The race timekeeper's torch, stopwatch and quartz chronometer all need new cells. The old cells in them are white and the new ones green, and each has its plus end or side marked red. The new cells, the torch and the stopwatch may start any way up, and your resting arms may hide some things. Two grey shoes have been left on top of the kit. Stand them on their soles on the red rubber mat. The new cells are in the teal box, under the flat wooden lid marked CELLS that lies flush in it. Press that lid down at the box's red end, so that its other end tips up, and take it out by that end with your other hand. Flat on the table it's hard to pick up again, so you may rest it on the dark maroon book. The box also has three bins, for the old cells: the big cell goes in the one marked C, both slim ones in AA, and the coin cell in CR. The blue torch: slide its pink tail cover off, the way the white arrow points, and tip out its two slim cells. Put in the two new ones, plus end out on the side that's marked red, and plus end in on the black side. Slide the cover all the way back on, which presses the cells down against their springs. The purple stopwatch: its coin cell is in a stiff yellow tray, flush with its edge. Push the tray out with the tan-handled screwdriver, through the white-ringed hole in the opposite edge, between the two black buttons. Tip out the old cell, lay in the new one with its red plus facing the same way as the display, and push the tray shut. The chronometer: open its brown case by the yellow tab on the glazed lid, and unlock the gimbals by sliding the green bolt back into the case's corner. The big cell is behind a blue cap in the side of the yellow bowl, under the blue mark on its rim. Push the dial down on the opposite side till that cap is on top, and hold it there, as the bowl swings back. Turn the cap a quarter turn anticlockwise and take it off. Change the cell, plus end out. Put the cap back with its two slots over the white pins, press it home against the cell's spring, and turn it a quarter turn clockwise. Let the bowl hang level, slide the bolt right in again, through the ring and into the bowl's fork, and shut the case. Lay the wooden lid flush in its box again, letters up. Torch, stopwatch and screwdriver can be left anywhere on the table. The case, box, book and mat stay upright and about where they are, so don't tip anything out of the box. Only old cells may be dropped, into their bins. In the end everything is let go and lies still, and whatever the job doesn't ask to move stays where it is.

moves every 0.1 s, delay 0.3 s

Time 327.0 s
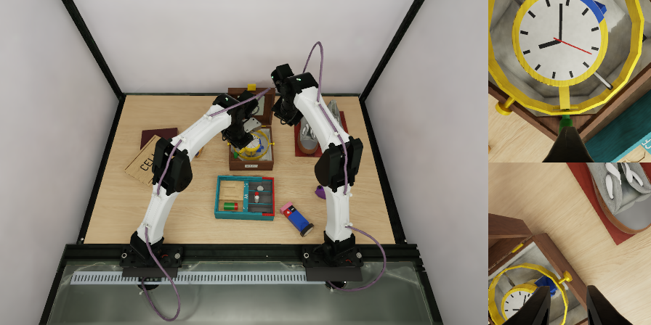C560 R542693408507597525579510440027 L499710390510599511571501429000

R504511488491505506500 L501504502
R504509489492504505500 L501503501
R504509489492504504500
R504510489492504504500
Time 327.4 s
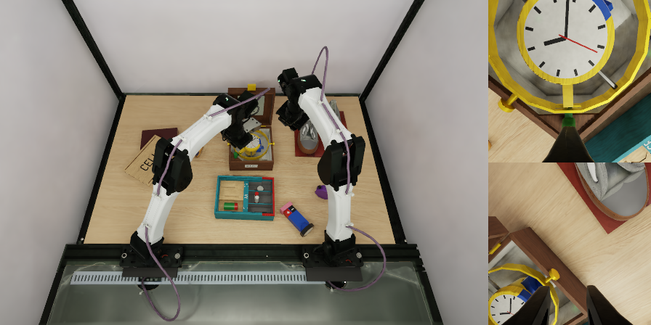C560 R544698405503598517575509435027 L498711390508599511572502430000

R504510489492504504500
R504510489493504503500
R503506491494503503500
R501503493495502502500
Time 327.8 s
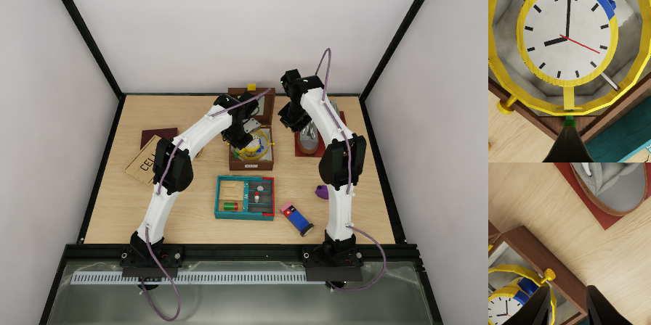C560 R546700404501599514573508432027 L498712390508599511572502430000

R500500495497501503500
R500500495497501502500
R500499495497501502500
R500499495497501502500
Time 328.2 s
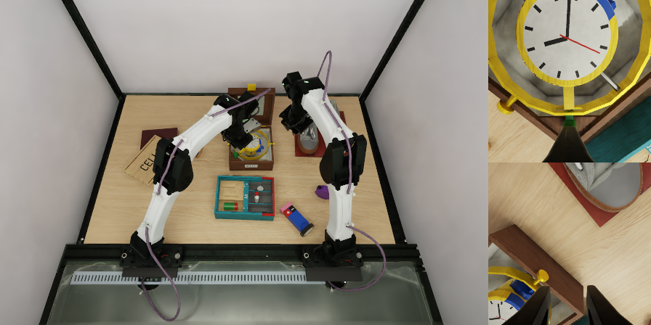C560 R547702403501599511572507431027 L498712390508599511572502430000

R500499496
R500499498
hold
R499498501
